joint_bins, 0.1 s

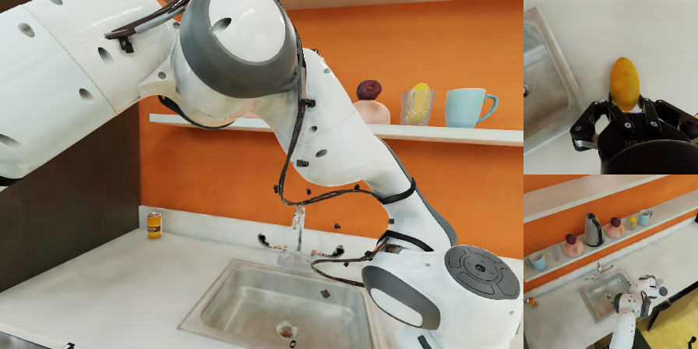R joints -41 51 -18 -98 79 156 83, 390 -599 130, 42 -22 -88, -46 -89 0, 52. Camera -90 -349 576, 95 25 -16, 27 -96 5

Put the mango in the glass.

129 127 128 126 128 128 128 35
